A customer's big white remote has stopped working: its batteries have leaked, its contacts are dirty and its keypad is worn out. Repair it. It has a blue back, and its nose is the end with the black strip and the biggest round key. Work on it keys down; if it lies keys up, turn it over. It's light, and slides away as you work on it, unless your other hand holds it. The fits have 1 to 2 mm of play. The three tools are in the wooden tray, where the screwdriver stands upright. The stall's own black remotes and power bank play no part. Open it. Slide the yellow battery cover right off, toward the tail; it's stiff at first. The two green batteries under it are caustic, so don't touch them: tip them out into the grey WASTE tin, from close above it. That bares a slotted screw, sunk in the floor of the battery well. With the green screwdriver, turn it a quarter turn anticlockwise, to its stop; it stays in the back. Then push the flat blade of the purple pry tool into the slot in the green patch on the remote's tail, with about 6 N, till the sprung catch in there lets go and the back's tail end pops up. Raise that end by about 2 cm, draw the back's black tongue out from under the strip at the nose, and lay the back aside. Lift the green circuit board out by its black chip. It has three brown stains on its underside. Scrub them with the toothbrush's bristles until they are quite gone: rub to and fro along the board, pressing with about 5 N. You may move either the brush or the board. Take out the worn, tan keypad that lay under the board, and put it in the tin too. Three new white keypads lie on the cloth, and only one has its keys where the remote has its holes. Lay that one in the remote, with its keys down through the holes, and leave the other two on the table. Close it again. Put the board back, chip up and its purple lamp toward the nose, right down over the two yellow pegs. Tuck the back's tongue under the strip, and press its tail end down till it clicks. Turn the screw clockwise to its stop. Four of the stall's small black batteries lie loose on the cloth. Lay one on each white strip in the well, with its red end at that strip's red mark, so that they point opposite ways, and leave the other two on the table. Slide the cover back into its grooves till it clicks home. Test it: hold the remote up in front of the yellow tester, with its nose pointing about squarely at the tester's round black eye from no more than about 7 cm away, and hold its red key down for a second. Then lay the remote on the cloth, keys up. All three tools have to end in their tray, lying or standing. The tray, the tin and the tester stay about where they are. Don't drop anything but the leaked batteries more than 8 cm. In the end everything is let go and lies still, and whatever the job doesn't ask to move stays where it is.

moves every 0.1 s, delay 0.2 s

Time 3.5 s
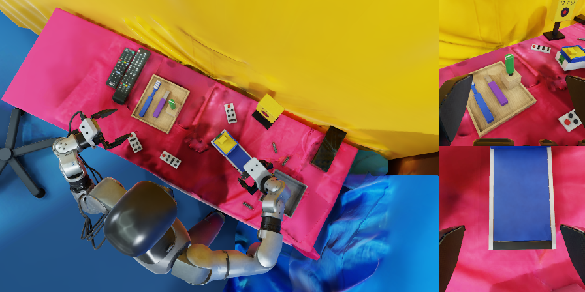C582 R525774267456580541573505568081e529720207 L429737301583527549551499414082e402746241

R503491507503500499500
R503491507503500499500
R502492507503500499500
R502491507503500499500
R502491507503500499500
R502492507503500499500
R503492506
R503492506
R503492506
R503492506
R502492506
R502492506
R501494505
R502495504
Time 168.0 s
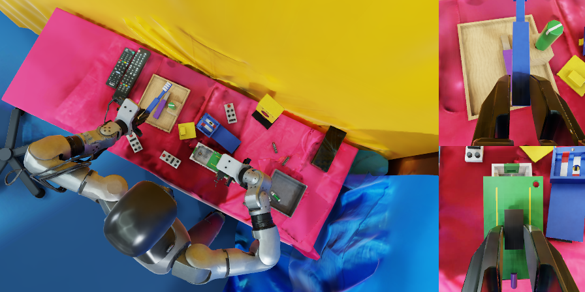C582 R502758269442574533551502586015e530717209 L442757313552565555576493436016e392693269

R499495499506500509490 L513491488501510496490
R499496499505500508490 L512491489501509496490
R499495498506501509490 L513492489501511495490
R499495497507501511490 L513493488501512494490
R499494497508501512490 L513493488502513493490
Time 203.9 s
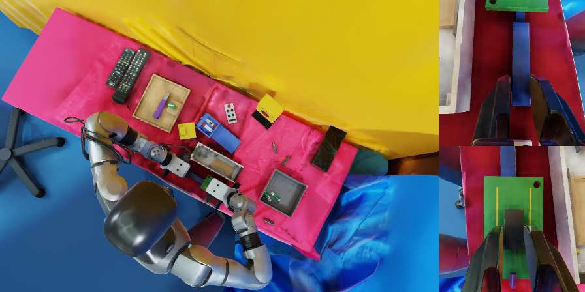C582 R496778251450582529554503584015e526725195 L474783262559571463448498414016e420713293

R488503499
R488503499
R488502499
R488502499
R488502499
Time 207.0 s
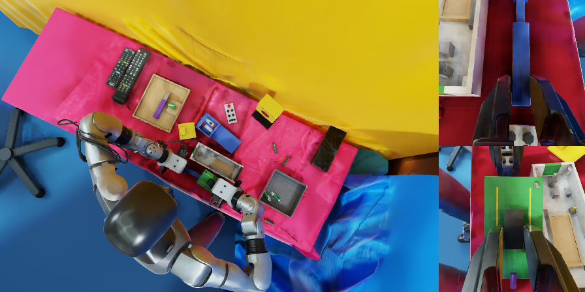C582 R494766255432561541554504584015e525725191 L473780267565568466453500411016e416712292

R499492504505500507490 L502484504497498492490
R499491504505500507490 L501483505497498492490
R500491505506500508490 L501481507497497491490
R501491504506500509490 L502481507497497490490
R501490505506500509490 L502481507497497490490
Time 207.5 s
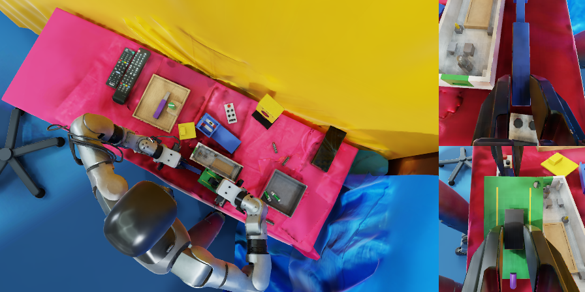C582 R495764256427553544554504584015e524726191 L472776270571562467458500409016e412710290

R500491504505500507490 L502484506497497491490
R500491504505500507490 L502483506497497491490
R500492503505499507490 L502481507497497491490
R501491504505500508490 L502478509497496490490
R501492503505500508490 L503478509496496489490
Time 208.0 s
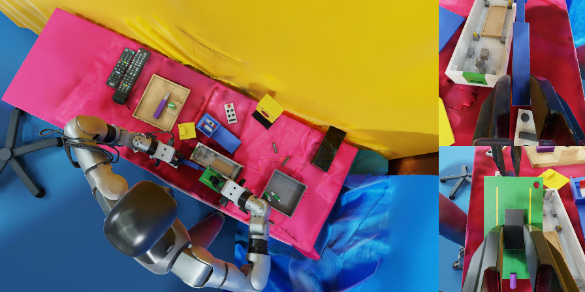C582 R496761257423542548554503584015e523728191 L471771273578554469462501407016e408708289

R501492503505500509490 L504477509496496488490
R500493503504500507490 L504479507497497489490
R500494502504500507490 L504478508498497489490
R500493502505500507490 L504477508498497488490
R501493502505500508490 L504475509497496488490
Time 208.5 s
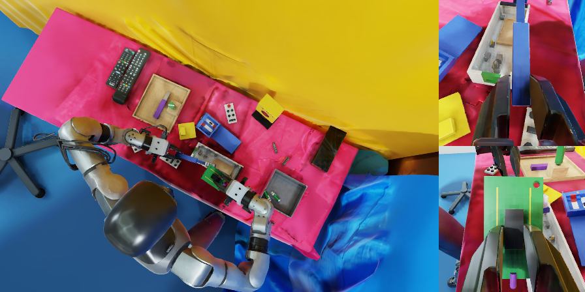C582 R497758259420532551554503584015e522730192 L469766277584547472468500405016e406707287

R501493502505499508490 L504475510497496487490
R502491503506500508490 L501479510497496490490
R501491504505500507490 L500484509498496492490
R501491504505500506490 L500484508498496492490
R501492504505500506490 L500485508498497493490
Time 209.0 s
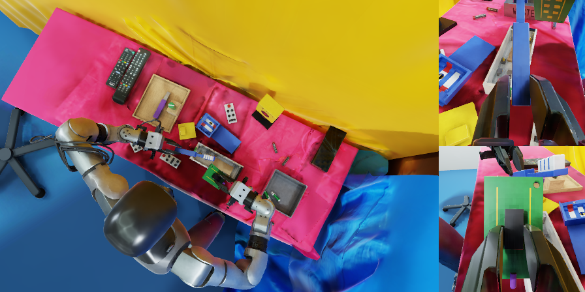C582 R497757259418521553554503584015e521732193 L469759281591535475474500404016e404707286

R501491504505500506490 L500485508499497493490
R501491504505500505490 L500486508499497493490
R501492503505500505490 L500487507499497493490
R500492503505499505490e503498505 L499488507499497494490
R500493503504499504490e504497505 L500488506499498494490
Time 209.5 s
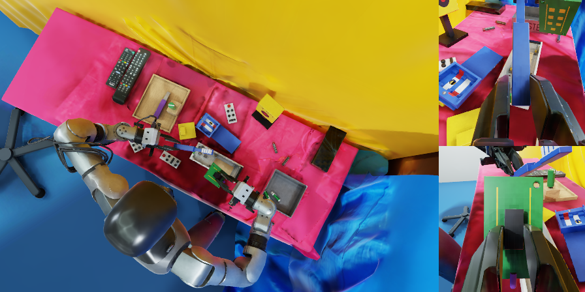C582 R498755260417512554555503584015e520734194 L469754284594527479478499402016e403706285

R499495502503499504490 L500489506500498495490
R499496502502500504490 L500490505500498495490
R499495502503500504490 L500491504500498495490
R498495502503499503490 L500491504499498495490
R499495502503499503490 L500491504500498496490
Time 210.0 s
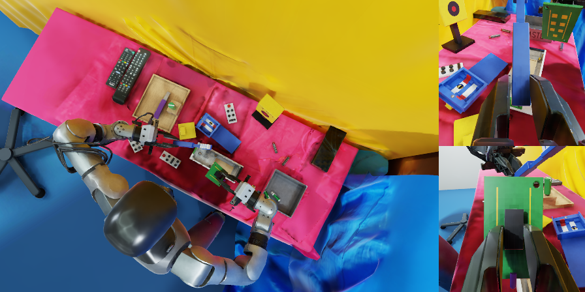C582 R499753261417507555555503583015e520734195 L468752286596522481481498402016e403706285

R500494502503499504490 L500493503500499497490
R500493503504500505490 L500494502
R500492504505500505490e502499506 L501495501
R501491504505500505490e503498507 L501495501
R500493503505499506490 L501495501
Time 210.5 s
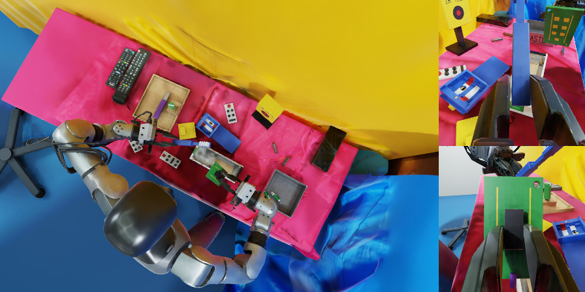C582 R499752262417501555555503583015e520734196 L468751286596521482482498402016e403706285

R500494502504500506490 L501495501
R500493503504500506490 L501495501
R501493502504499505490 L501495501
R500494502504499504490 L501495501
R500495502503500502490 L501496501
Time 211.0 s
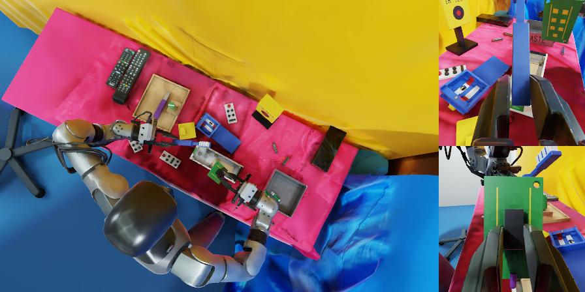C582 R500750262417494555555503583015e520735198 L468751286596521482482498402016e403706285

R500496502 L501497500
R499496502
R499496502
R499496502
R499496502
R499496502
R499496502
R499497501
R499497501
R500497501
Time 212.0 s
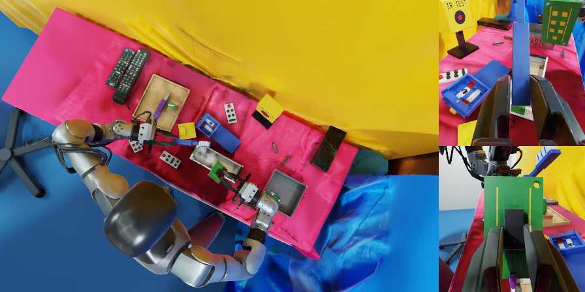C582 R500750262417491555555503583015e519735199 L468750287597519482482499402016e403706285

R500497501
R499497501
R499498501
R499498501
R500498501
R500498501
R500498501
R500498501
R500498501
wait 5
L485488514499499501490
L471475528497498502490
L462466540496495503490
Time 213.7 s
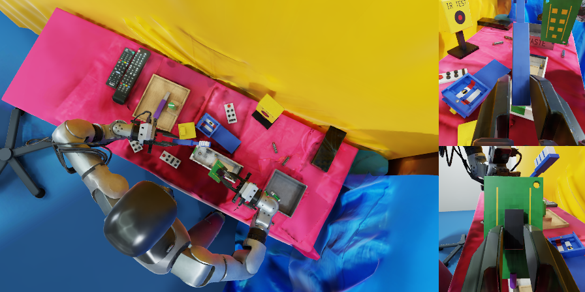C582 R500749263417490555555502583015e519735199 L468749287596519482482499402016e402705284

L461466539494496503490
L470477530495496502490
L480487521496496502490
L487494515497497501490
L487494515498496502490
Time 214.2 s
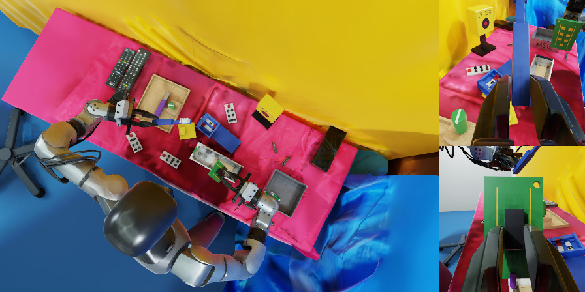C582 R500749263417490555555502584015e519735199 L454737300597522485486494401016e396697277

L488495515499496502490
L488494514499496502490
L488495514499496501490
L489502513498494501490
L492509511498492502490
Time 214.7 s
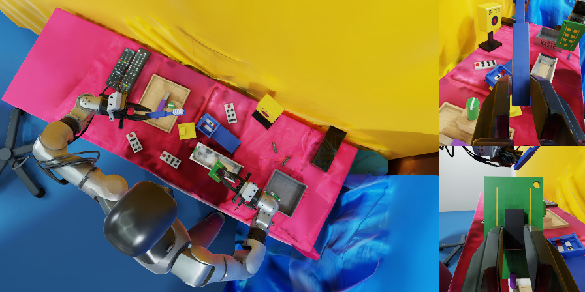C582 R500749263417490555555502584015e519735199 L448734306596524489491490401016e396696276

L493515509498491503490
L493516509498491503490
L493517508498491503490
L495512506498493502490
L495512507499493502490
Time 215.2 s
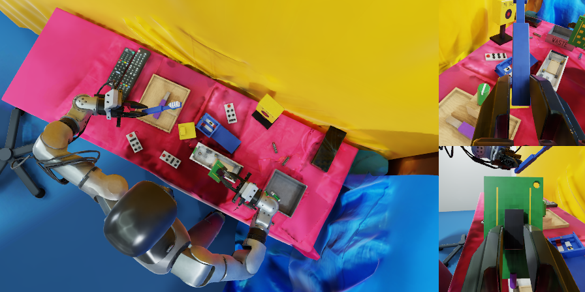C582 R500749263417490555555502584015e519735199 L446738309597526497501488401016e396697276

L495514506498492502490
L494518506498491503490
L493518507498491503490
L494518507498491503490
L495513505498493503490
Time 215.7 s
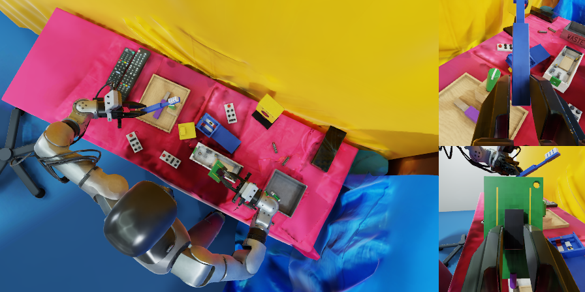C582 R500749263417490555555502584015e519735199 L444744311595529508512486402016e396698277

L495513505498492503490
L494515505498491504490
L493519505497490505490
L493519505497490505490
L495514503498493504490
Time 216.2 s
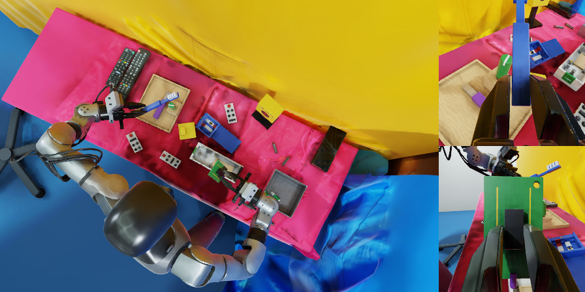C582 R500749263417490555555502584015e519735199 L442750314592534518525484404016e397699278

L495514503498491504490
L494516503498489506490
L493520503497487507490
L495515501497492505490
L494515502497491506490
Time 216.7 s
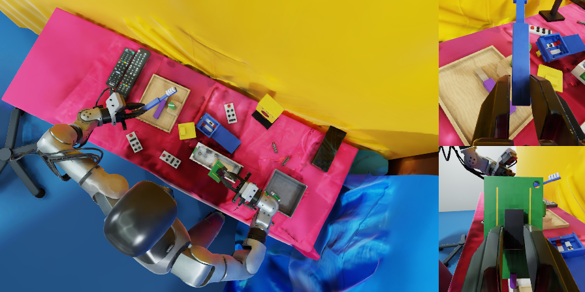C582 R500749263417490555555502584015e519735199 L440756316586540532541484410016e397699279

L494517503496488508490
L493518502496488508490
L492518503496487509490
L492517504497486509490
L494517502496487508490
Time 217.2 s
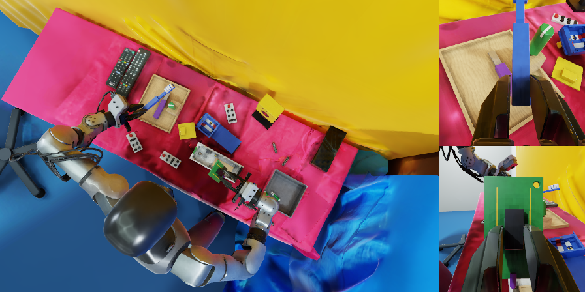C582 R500749263417490555555502584015e519735199 L439761318576548543556485418016e397699279

L494515503497488507490
L494514503498489507490
L496513502498490506490
L497512502498491506490
L497511502498492505490
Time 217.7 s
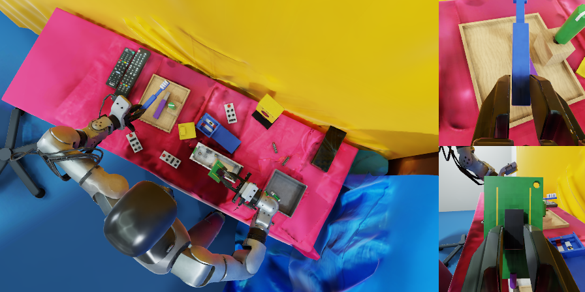C582 R500749263417490555555502584015e519735199 L436767320561558554572489431016e397700279

L497510501498493505490
L498510501498493504490
L498509501498493504490
L498508501498494503490
L497507502498495503490
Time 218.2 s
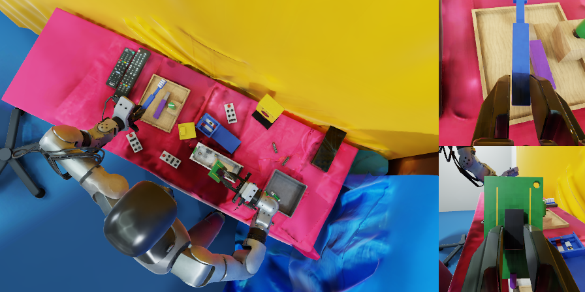C582 R500749263417490555555502584015e519735199 L435771321550563560580493440016e398701280

L498506501499496503490
L498506501499496503490
L499507500499496503490
L499507501498496503490
L499507501498495503490
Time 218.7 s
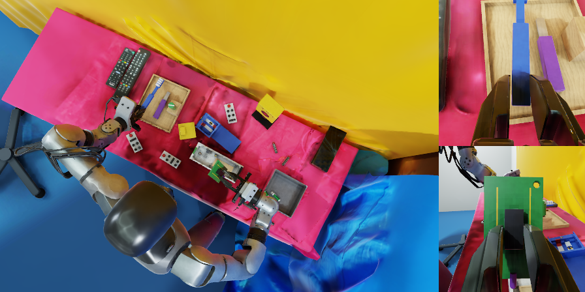C582 R500749263417490555555502584015e519735199 L434773321543565562584495446016e399702281

L498507501499495503490
L498507500499495503490
L498505501499497502490
L497505501499496502490
L498506500499496502490
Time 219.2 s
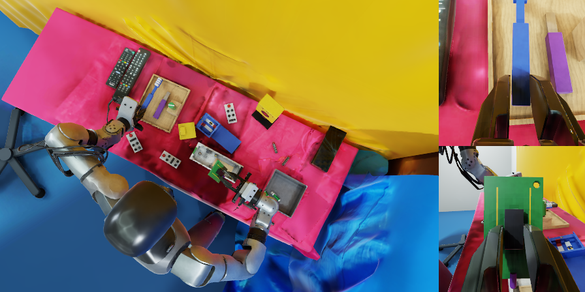C582 R500749263417490555555502584015e519735199 L433775322536568564588498452016e400703282

L499505500499497502490
L499503500
L499502500
hold
hold
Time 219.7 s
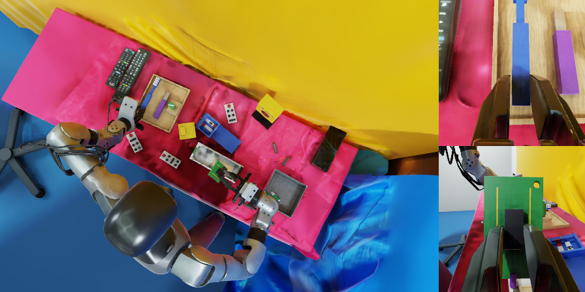C582 R500749263417490555555502584015e519735199 L432777322532569565590499456016e401704283

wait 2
L500503500
L501505500
L500506500
L497506500
L496506500
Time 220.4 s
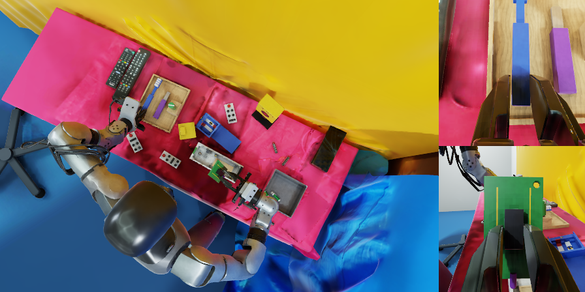C582 R500749263417490555555502584015e519735199 L433778322533569564590498456016e401704284

L497506500
L497506500
L497505500
L497505500
L497505499
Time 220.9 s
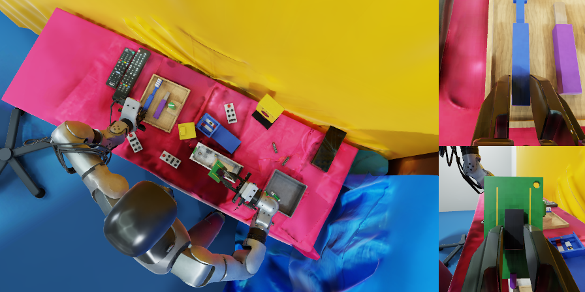C582 R500749263417490555555502584015e519735199 L433780322533569564590499456016e402706285

L497504499
L497503499
L497502500
L497502499
L497502499
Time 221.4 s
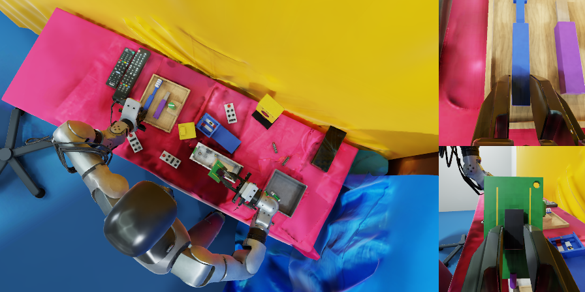C582 R500749263417490555555502584015e519735199 L433781322533569565590499456016e403707285

L497502499
L497502499
L497502499
L497502499
L497502499
L498501499
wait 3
L499500499500500500514
L499500499500500500513
L499500499500500500511
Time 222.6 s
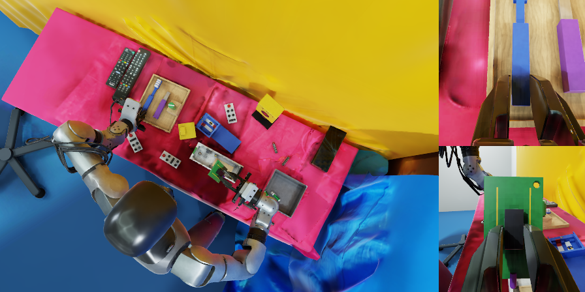C582 R500749263417490555555502584015e519735199 L433781322532569564590499456017e403707285

hold
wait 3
L499487498
L498473496
L499465493
L502466489
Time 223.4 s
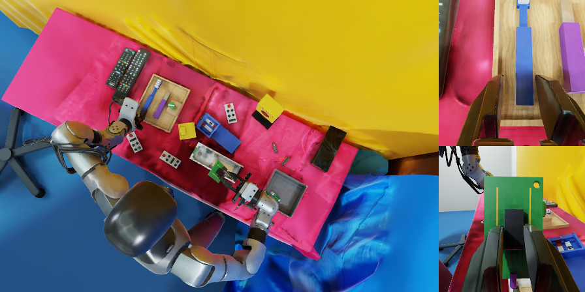C582 R500749263417490555555502584015e519735199 L431778323531569566590500457028e401705284

L505479492
L506492494
L507500497
L505499500
L504499500
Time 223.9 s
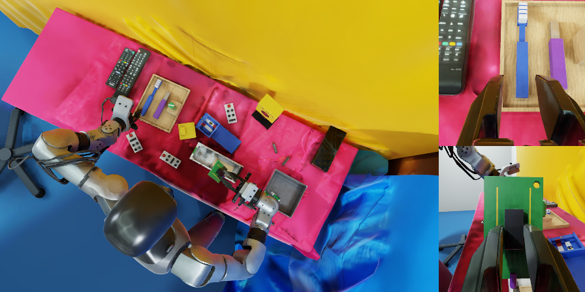C582 R500749263417490555555502584015e520735199 L430768321531569565590500457028e395697276

L504499500
L504499500
L504498500
L504499500
L504499500
L503499501
L503499501
L503499501
L503499501
L503499500
L503499500
L503499501
L503499501
L503499501
L503499501
L503499501
L503499501
L503499500
L503499500
L503499501
R500482500 L503499501
R500463500 L503499501
R499449500 L503499501
R498446501 L503499501
R499445501 L503499500
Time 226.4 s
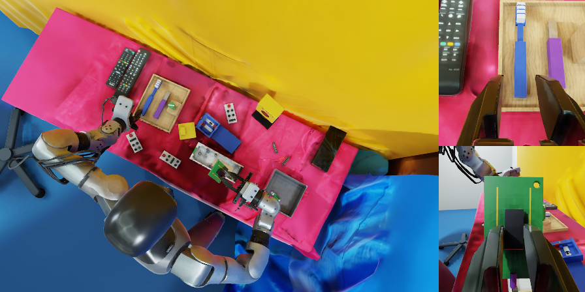C582 R500740262417492554554502584015e523730196 L431768320531570565590499457028e395697276

R500444502 L502499500
R500462502 L503499500
R500481501 L503499500
R501494501 L503499500
R502496501 L503499500
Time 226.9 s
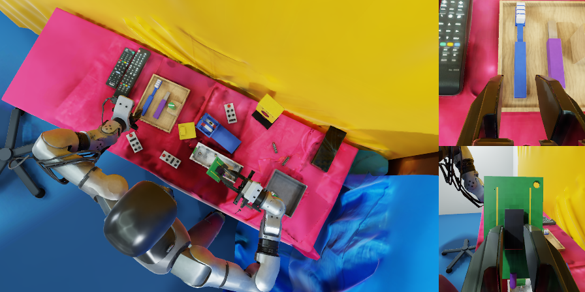C582 R499723263416491554554503584015e527721192 L431768320531569565590499457028e395697276

R503497501 L503499500
R503497501 L502499500
R503497501 L502499500
R503497501 L502499500
R503497501
R503497501
R503498501
R502499500
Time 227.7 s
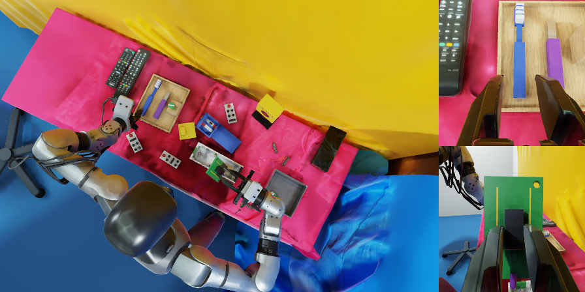C582 R499722263416490554554503584015e527721192 L431768320532569565590499457028e395697276

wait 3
R499503500499499499490e500501501
R492513500495498497490e500501502
R484527500489495493490e500502504
R474543497482492489490e500504506
R470556494477491484490e500505507
